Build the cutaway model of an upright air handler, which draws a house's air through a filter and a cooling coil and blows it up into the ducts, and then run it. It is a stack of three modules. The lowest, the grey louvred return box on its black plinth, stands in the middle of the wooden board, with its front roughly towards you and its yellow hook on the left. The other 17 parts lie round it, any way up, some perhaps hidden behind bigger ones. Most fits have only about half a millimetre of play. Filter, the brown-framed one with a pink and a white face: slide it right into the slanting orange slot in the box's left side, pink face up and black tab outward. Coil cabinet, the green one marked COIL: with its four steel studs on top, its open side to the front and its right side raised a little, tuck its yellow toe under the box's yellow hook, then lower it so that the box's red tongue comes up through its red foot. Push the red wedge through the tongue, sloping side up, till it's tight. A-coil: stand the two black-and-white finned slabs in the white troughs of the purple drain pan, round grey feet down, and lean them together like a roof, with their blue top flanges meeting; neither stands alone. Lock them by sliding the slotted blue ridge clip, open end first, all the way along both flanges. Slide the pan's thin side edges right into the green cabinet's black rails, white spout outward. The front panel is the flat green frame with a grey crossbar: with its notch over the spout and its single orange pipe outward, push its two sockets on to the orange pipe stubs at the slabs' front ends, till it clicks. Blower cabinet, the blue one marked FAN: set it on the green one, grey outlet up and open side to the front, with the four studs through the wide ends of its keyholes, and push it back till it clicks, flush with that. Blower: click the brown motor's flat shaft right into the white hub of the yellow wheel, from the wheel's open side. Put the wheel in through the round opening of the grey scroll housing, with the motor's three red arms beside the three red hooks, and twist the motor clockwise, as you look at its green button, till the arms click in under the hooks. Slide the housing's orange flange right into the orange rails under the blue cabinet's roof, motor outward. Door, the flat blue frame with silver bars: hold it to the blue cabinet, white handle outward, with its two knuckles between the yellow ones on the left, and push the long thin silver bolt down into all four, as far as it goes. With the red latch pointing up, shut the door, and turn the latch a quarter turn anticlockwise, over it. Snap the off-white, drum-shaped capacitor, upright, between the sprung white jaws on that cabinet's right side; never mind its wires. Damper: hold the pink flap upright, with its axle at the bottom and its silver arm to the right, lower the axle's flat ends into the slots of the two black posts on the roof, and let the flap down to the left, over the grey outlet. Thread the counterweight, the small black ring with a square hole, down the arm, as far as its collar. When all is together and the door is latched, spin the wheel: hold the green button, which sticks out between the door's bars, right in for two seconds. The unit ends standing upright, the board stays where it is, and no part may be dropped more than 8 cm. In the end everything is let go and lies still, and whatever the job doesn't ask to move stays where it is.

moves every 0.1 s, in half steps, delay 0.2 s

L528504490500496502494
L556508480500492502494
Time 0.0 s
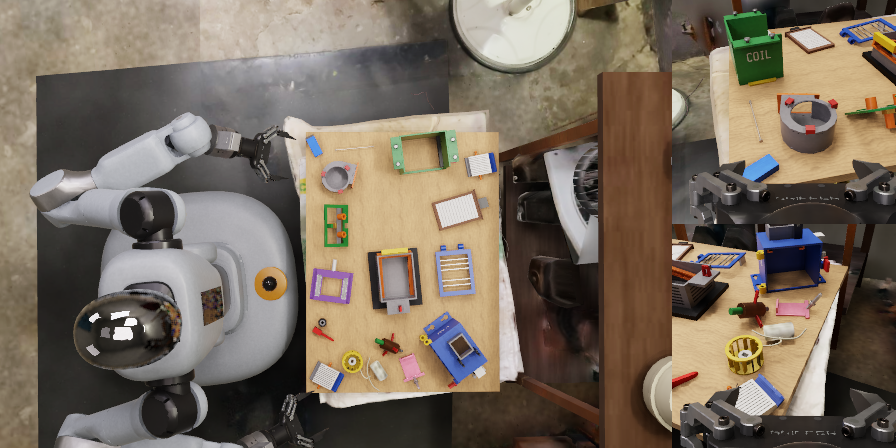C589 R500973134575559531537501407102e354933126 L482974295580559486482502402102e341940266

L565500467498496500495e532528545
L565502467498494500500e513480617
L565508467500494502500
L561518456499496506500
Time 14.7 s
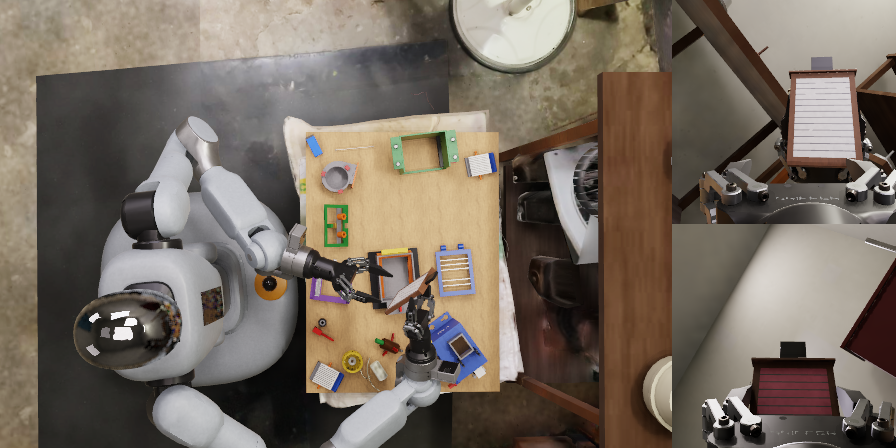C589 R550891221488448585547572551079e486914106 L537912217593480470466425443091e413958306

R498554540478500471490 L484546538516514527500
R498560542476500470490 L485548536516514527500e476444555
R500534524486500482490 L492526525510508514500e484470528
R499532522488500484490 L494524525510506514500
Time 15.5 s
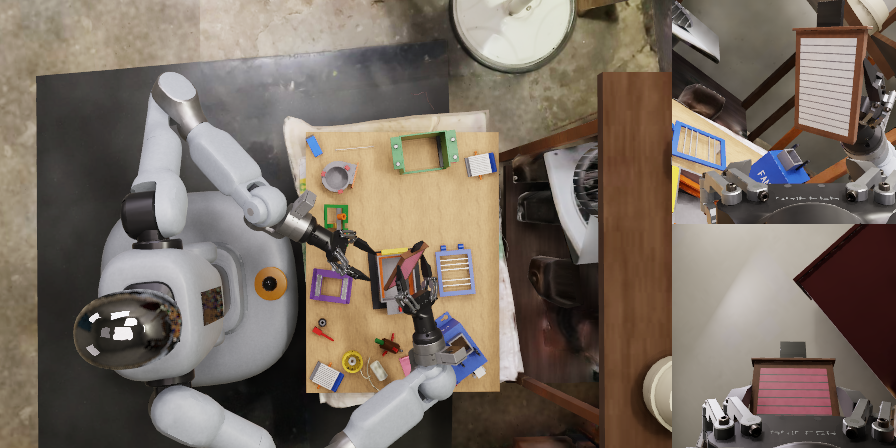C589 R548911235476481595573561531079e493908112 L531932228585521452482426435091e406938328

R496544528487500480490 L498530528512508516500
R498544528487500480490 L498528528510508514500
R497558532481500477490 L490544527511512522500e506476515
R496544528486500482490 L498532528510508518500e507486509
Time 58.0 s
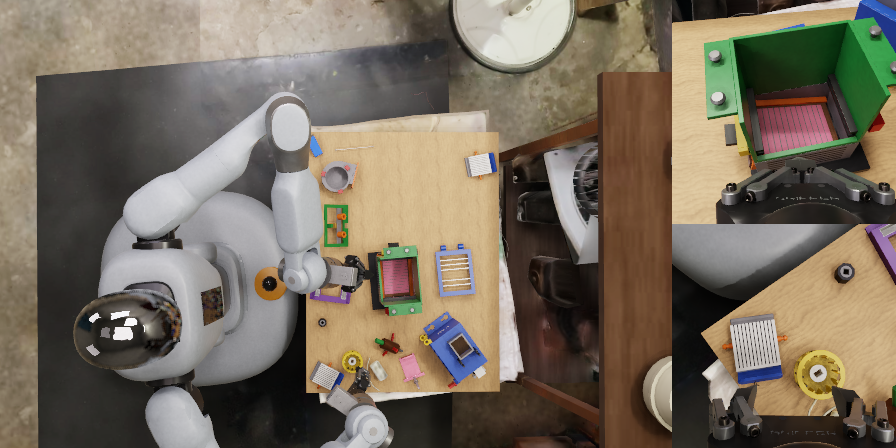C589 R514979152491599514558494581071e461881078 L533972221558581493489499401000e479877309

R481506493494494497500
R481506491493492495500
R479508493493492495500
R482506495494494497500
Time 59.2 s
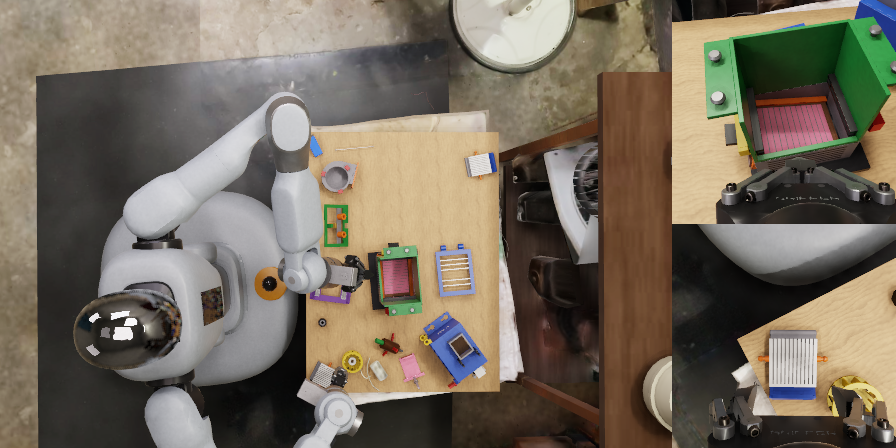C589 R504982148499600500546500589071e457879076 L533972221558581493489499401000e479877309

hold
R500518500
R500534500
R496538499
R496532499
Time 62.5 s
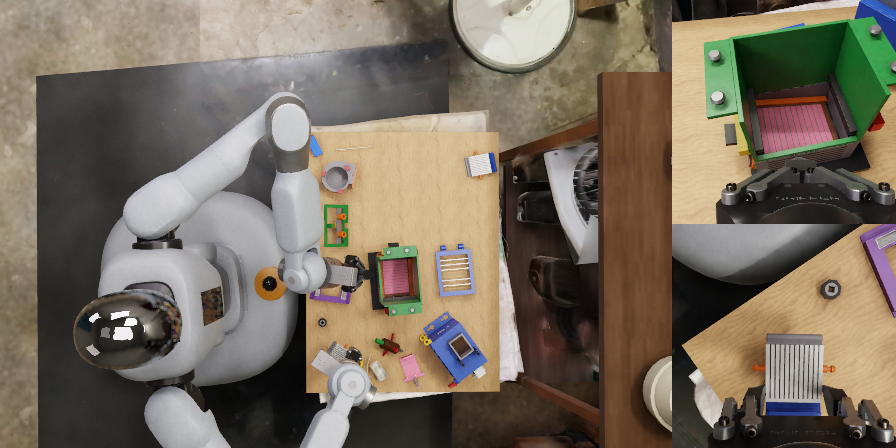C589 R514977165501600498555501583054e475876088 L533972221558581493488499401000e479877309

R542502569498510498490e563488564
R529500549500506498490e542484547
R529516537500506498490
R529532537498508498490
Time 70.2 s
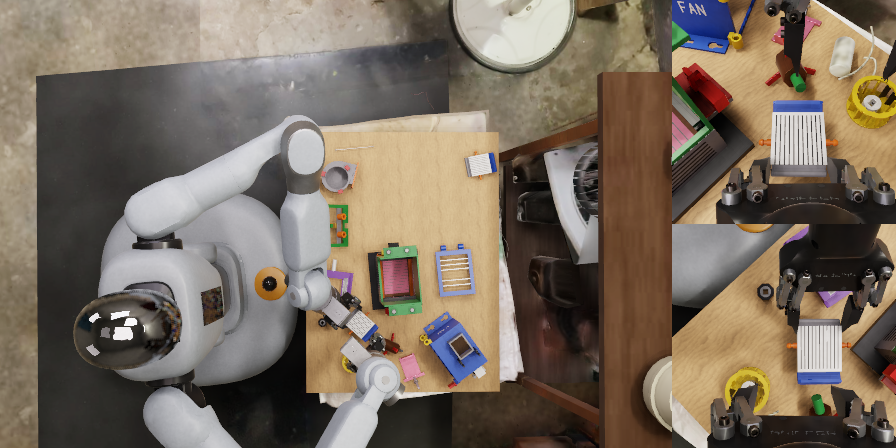C589 R523970176493599508569499573070e482867096 L521985190540585465434501425054e485885300

R497492508516508514500 L466476525481506495490
R487486520523510522500e493508493 L467464532473508488490
R491486517527512524500e493510491 L457466548471508490490
R494488513525512524500 L453464544469510491490
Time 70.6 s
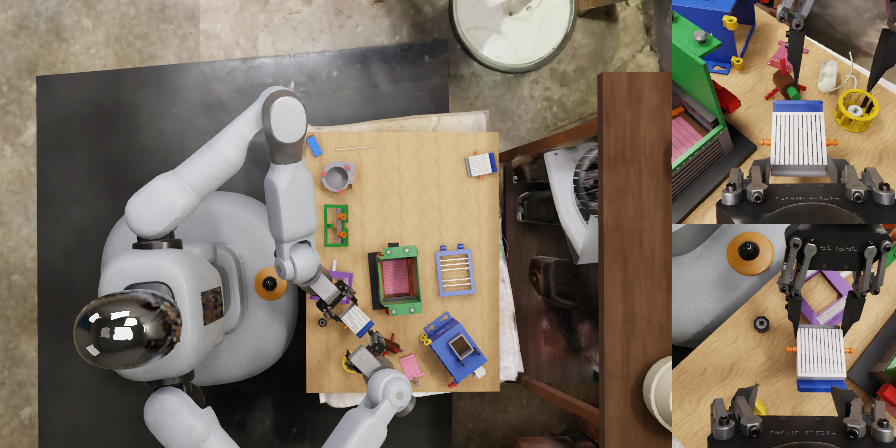C589 R520967180480595523572498569070e481870094 L517976196544574450430494429054e473886316

R492490513525512526500 L457462544469510489490e374516585
R489488517526512526500 L459464545469508489490e372518572
R489488517527512524500 L459464545467508489490
R489490517527512524500 L461464545469508489490
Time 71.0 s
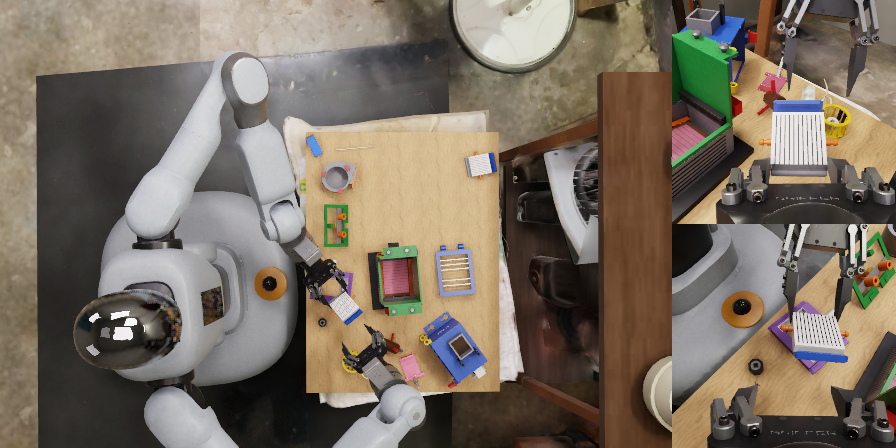C589 R518963185466583543577499563070e481874093 L510967204546556431423486437054e450887334

R489488517526510526500 L465466547471508490490
R490490515526510526500 L467464546469508487490
R489490517527512524500 L469466548469508487490
R487490518526512526500 L468468550469508489490
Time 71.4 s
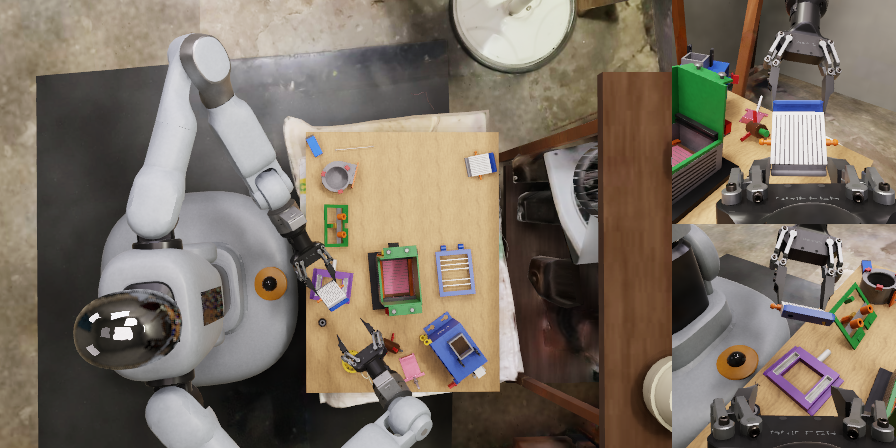C589 R515959189455565561582502558070e480880092 L502958213544534417417480448054e428888343

R487490516526510526500e502526502 L483484532485502494490
R487492516525510526500e504526503 L498504514
R484494516523510526500
R484494516525510526500
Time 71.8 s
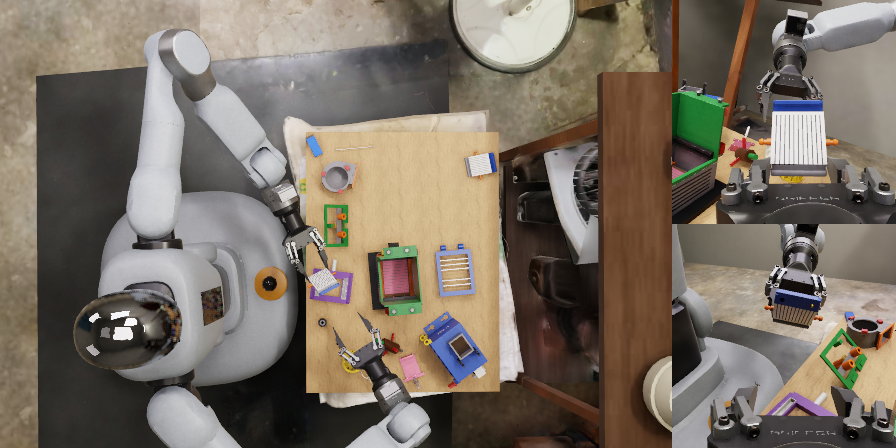C589 R512955194451542576585506552070e480886092 L497953220543517411414478454054e417888345

R485492518526510526500
R485492518526510526500
R483490520526510526500
R483490520526510526500
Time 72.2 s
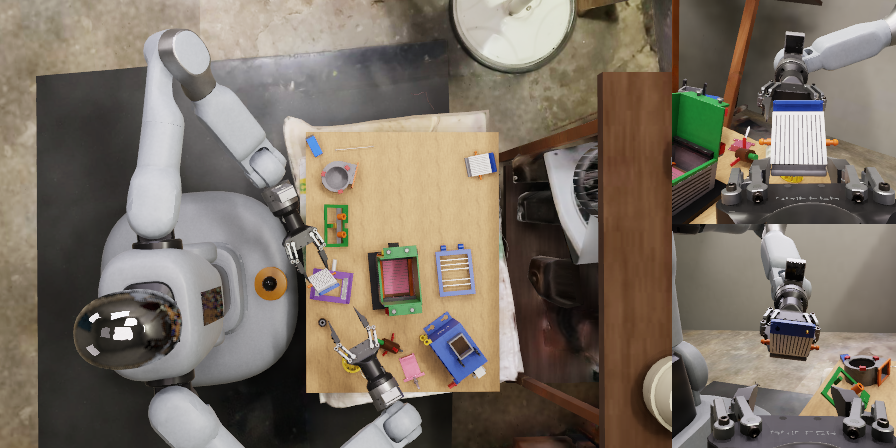C589 R509952198451517586587512547070e480893092 L497953220543517411414478454054e417888345

R483492520525508524500
R485496518519506519500
R488496514516506514500
R493498507509504507500e488530498
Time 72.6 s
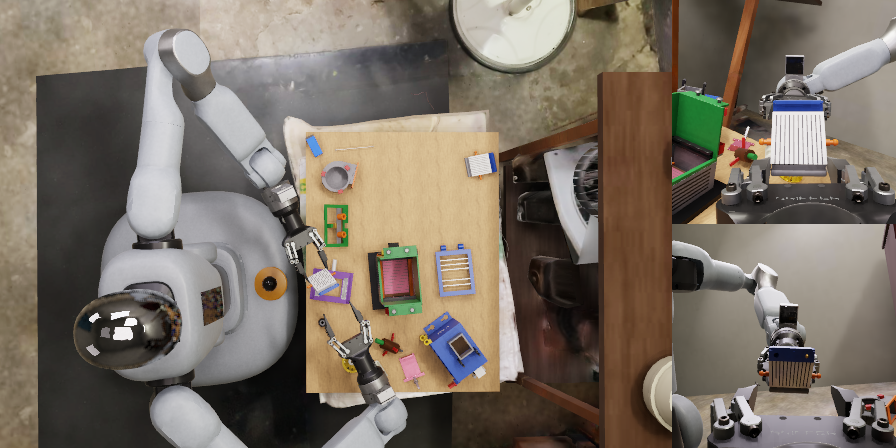C589 R507948203456493590587519544070e480901093 L497953220543517411414478454054e417888345

R491500507503500505500e490522499
R497496508
R497498508502502500500
R495498509502500500500
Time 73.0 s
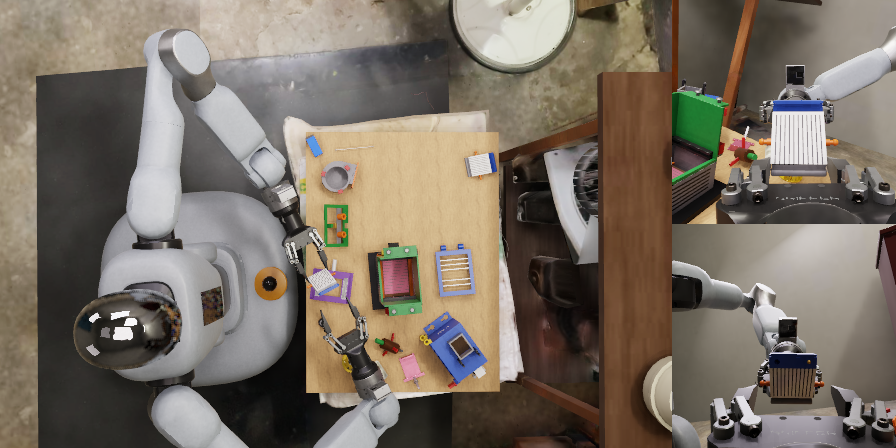C589 R505948205458485590587522544070e478906093 L497953220543517411414478454054e417888345

R493498509504500503500
R494496511
R495498507
Re492510497
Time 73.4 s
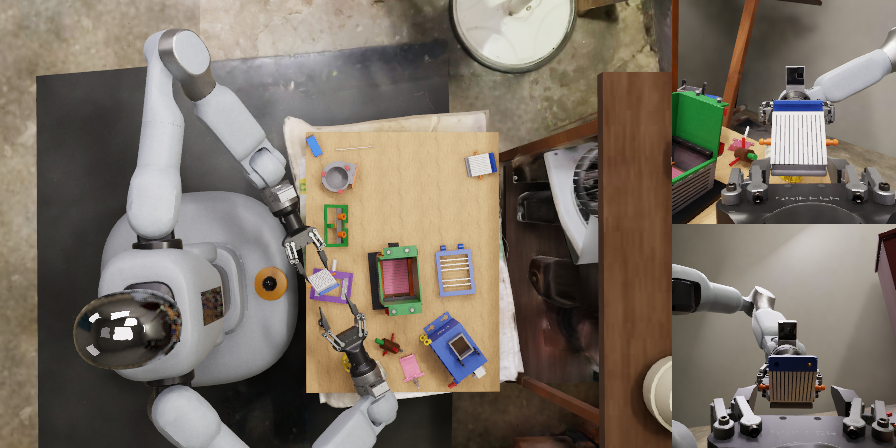C589 R504947207459483590587522544070e478906094 L497953220543517411414478454054e417888345

Re492510497
hold
R501502496
R501502496
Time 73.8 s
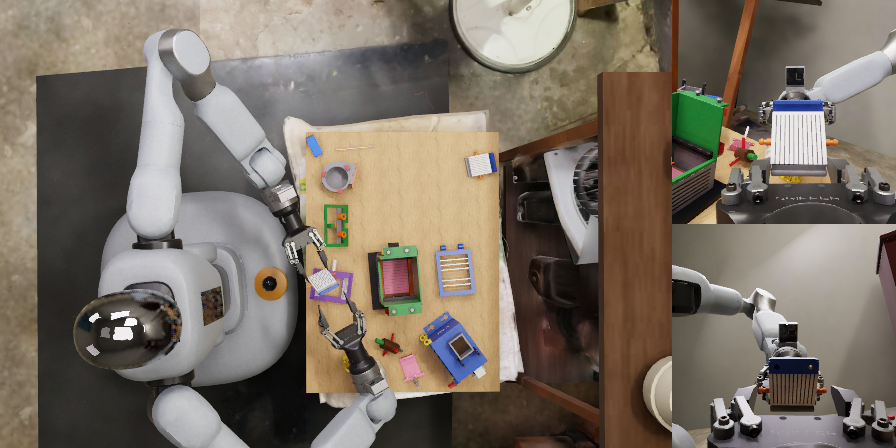C589 R504947208459483589587522544070e478908094 L497953220543517411414478454054e417888345

hold
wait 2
R494500515508502503500
R488498529513504506500
R483500532515504508500
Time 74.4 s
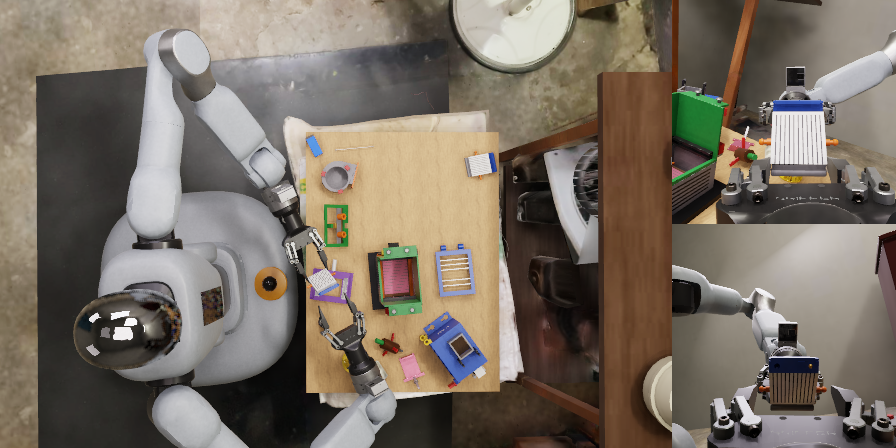C589 R504947208460482590587522544070e477908094 L497953220543517411414478454054e417888345

R486498524511502506500
R491498521506500503500e491526505
R493494519e490522501
R494492515
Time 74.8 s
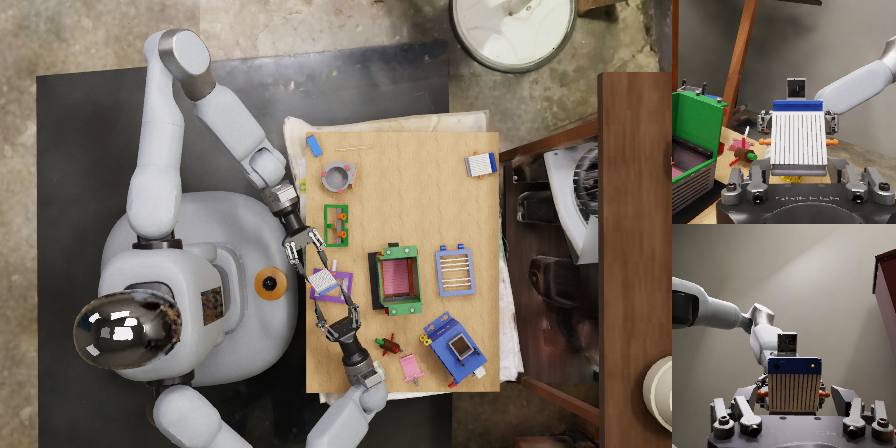C589 R501947212462474589587522543070e477913096 L497953220543517411414478454054e417888345

R494494513
R494494513
R494494515
R494494515
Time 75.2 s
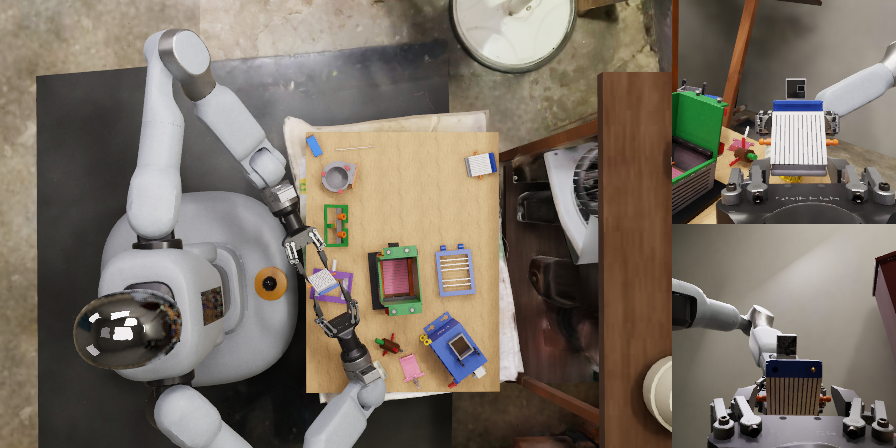C589 R501946215463473589587522543070e476915096 L497953220543517411414478454054e417888345

R495496509500500500460e494510499
R497496506500500500460e494508499
R500496500502500500460
R500498500502500500460
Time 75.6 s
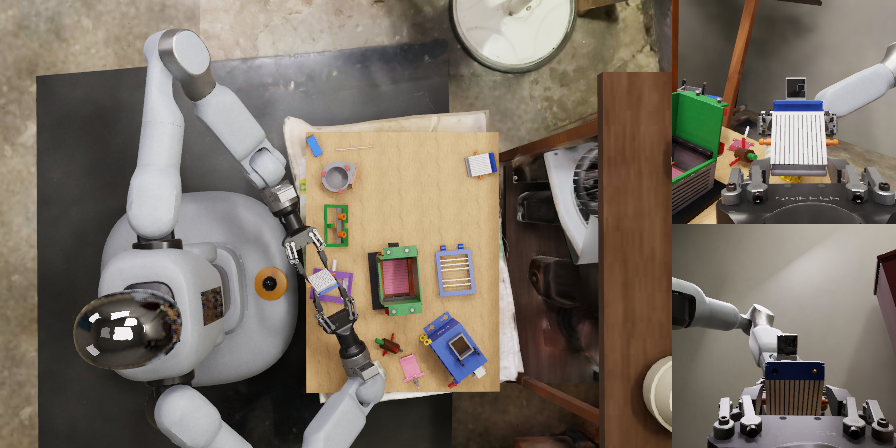C589 R500946217463473589587522543057e476916096 L497953220543517411414478454054e417888345

R502498500502500500460
R502498500500500500460
hold
hold
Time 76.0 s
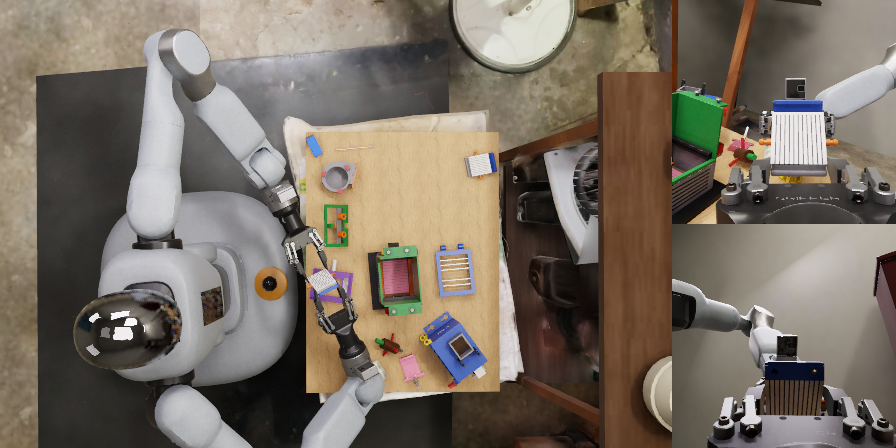C589 R500946217463473589587522544054e476916096 L497953220543517411414478454054e417888345

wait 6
L500500500500500500514
L500500500500500500513
L500500500500500500511
hold
hold
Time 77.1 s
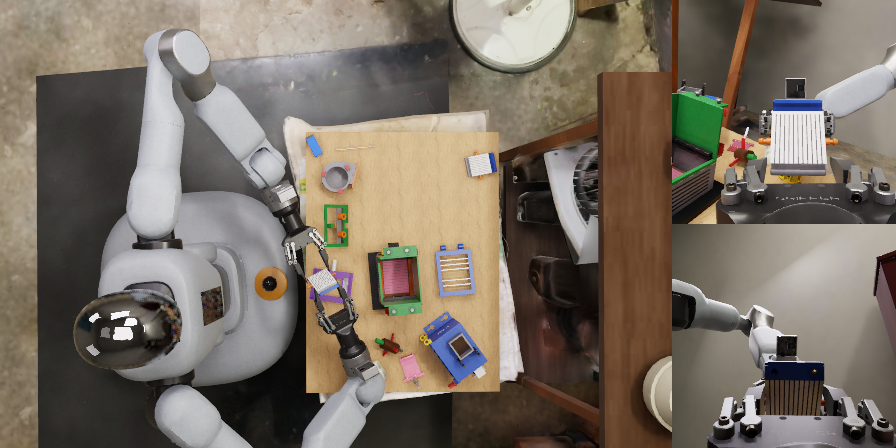C589 R500945217463473589587522543054e476916096 L497953220543517411414478454064e417888345

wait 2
L489496523
L477492545
L487494532
L497496508
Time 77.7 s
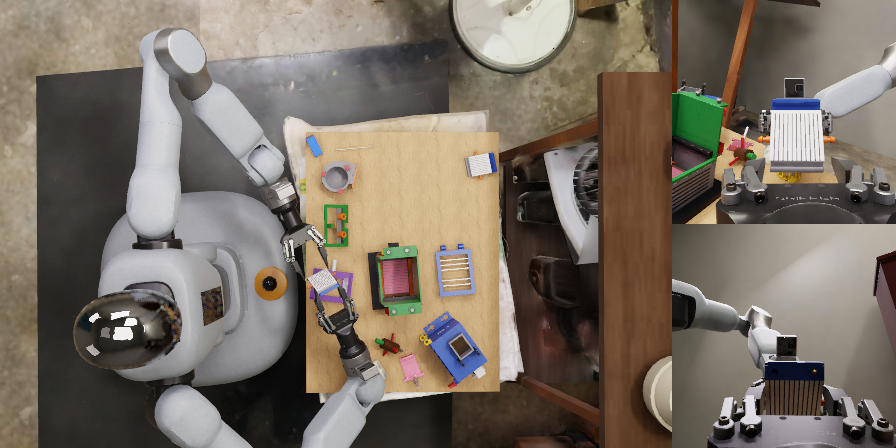C589 R500945217463473589587522543054e476916096 L495952223542517411414478455065e414888345

R500510500494490487490 L498498498
R502518498487482476490
R512518498486480472490
R513520496486478470490
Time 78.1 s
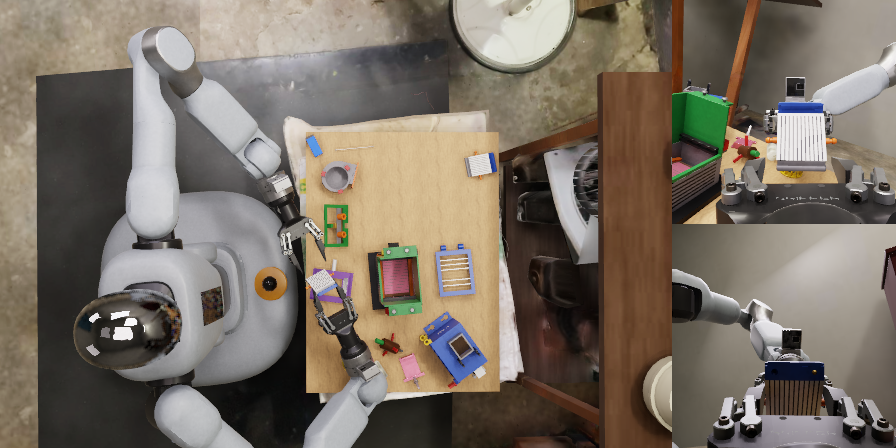C589 R499947217457478588586518547054e477915097 L494952226543517411414478454065e409887345

R510522497484478469490
R512520498484480471490e530482527
R511518496484478471490e530480527
R512516498486478470490
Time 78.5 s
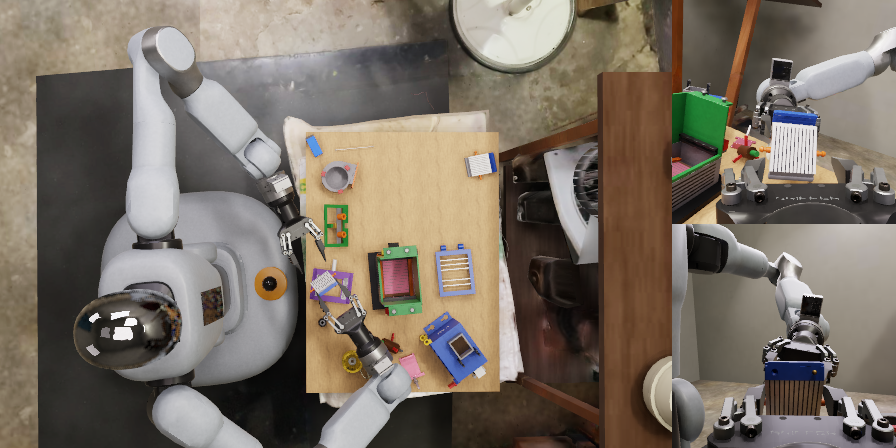C589 R500952216441497581580506559054e485911102 L494952226543517411414478454065e409887345

R514514500486480470490
R511522496482478469490
R509522493484478471490e539436538
R509522493482476471490
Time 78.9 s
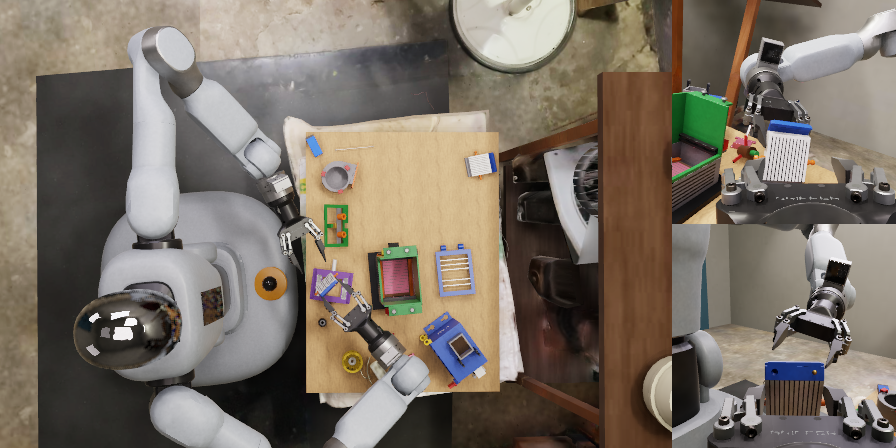C589 R501956215431519570571497570054e492903108 L494952226543517411414478454065e409887345

R509524491482478469490
R511520496484478469490e520464527
R508518497486478472490
R506516499486476472490
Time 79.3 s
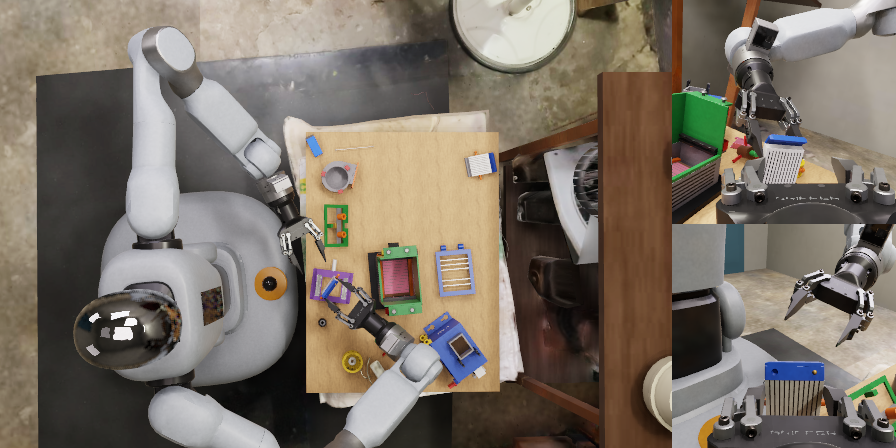C589 R503961213428541555558493581054e498893115 L494952226543517411414478454065e409887345

R508516497486476470490
R508516497484478469490
R507518497484478471490
R507518497486476472490
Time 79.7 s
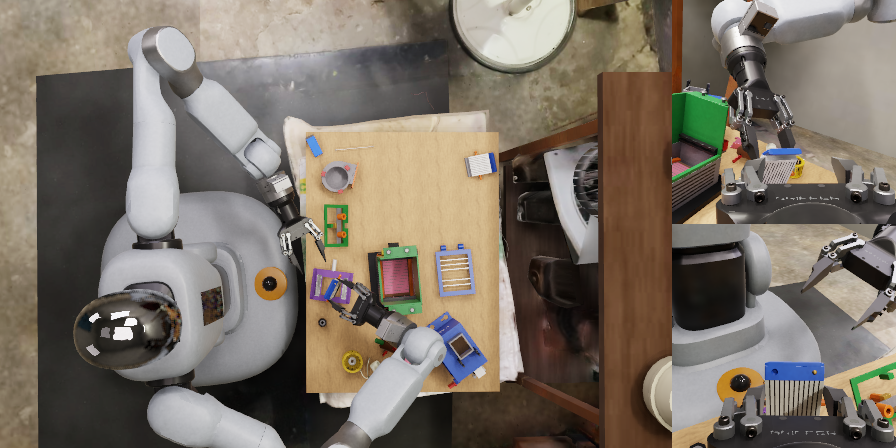C589 R504966212431561538542492590054e501886121 L494952226543517411414478454065e409887345

R507518497486478472490e513442538
R507516497484478471490e510438542
R508524489482476469490
R507526495486478474490
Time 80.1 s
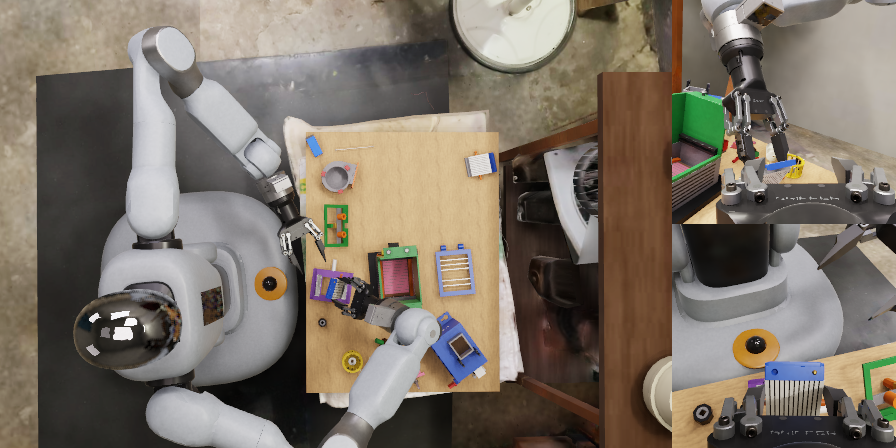C589 R506970212441578521526494596054e503878127 L494952226543517411414478454065e409887345

R501518496490486484490
R500514500495494493490e503478523
R502516498e501482518
R503516496
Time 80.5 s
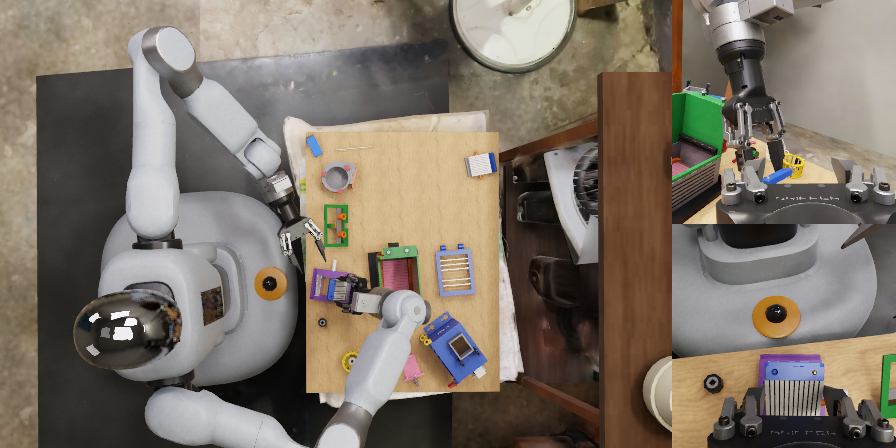C589 R507974211451587508514499599054e504872132 L494952226543517411414478454065e409887345

R505514497
R504514499
R502514498
R500514498498498498490
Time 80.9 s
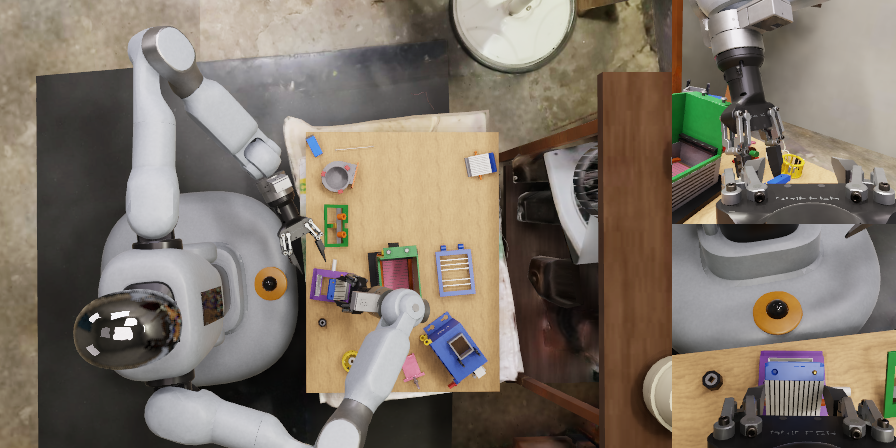C589 R507977211452587507514500599054e505870134 L494952226543517411414478454065e409887345

R502512498
R500508500
R500506498
R502504498
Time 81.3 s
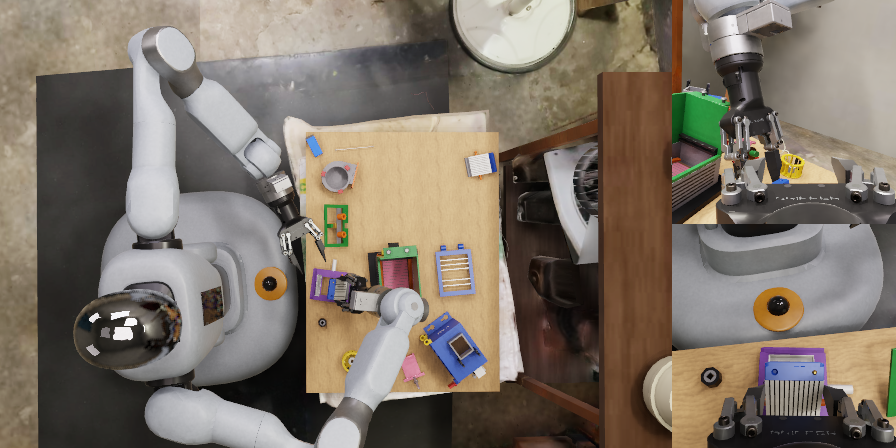C589 R507979211452588506513500599054e505871135 L494952226543517411414478454065e409887345

Re501492506
hold
hold
hold
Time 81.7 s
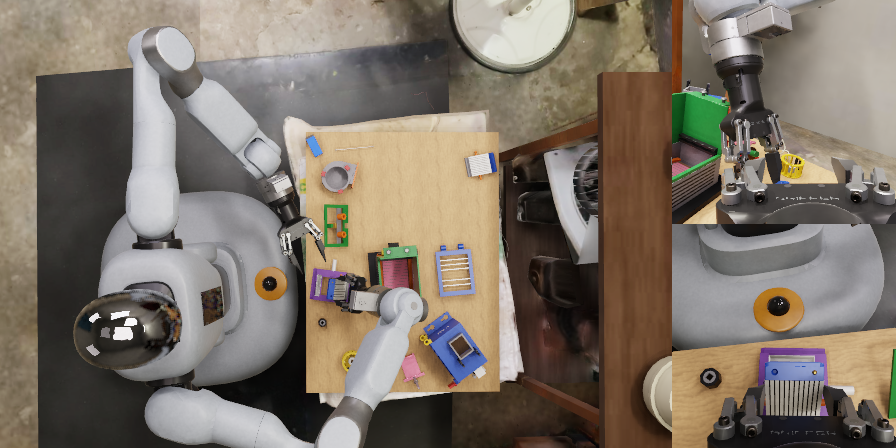C589 R507979210452588506513500599054e505871135 L494952226543517411414478454065e409887345

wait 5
R500504500
R500510500
R500510500
R498512498
R498514500
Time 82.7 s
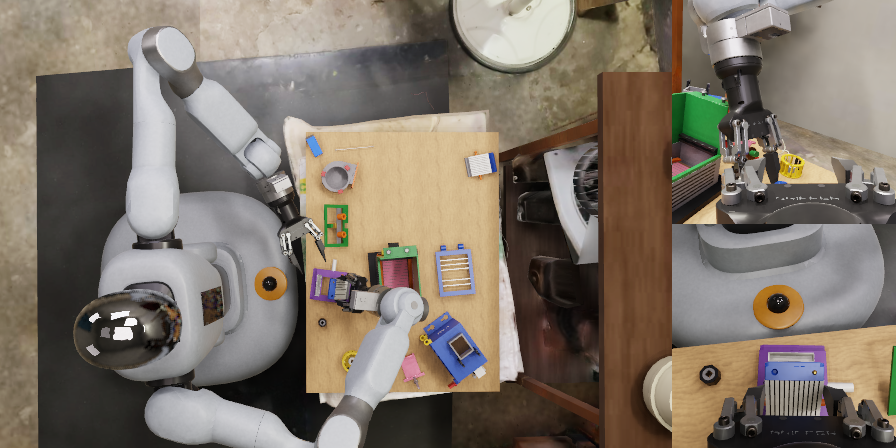C589 R507980211453588506513500599054e505871136 L494952226543517411414478454065e409887345

R498514498
R496508497
R498504498
hold
